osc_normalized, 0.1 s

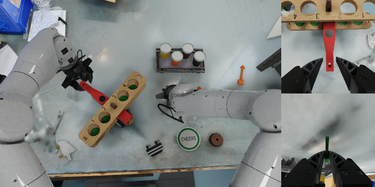R 499 -139 38, 49 9 -87, -19 98 0, 11. L 494 215 136, -17 -20 -97, -76 65 0, 49. Camera 120 6 1026, 34 -2 -94, -5 -100 0

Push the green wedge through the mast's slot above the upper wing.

[0.000, 0.000, 0.000, 0.000, 0.000, 0.000, 1.00, -0.005, -0.004, -0.010, 0.003, 0.002, -0.002, -0.04]
